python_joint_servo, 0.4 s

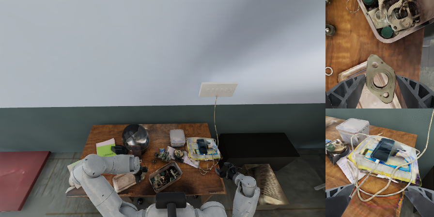R joints -111 -67 138 -113 -2 38 70, 354 -412 180, 74 30 -60, 38 -93 0, 79. L joints 136 55 -102 -121 -68 20 -18, 320 195 122, 4 -14 -99, -100 -4 -4, 46. Camera -71 31 1301, 68 -1 -74, -2 -100 0
right.servo_j([-1.943, -1.162, 2.406, -1.977, -0.038, 0.656, 1.226])
right.gripper.move(0.079)
left.servo_j([2.370, 0.963, -1.784, -2.103, -1.190, 0.345, -0.319])
left.gripper.move(0.046)

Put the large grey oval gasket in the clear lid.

left.servo_j([2.388, 0.891, -1.677, -2.030, -1.173, 0.305, -0.342])
left.gripper.move(0.034)
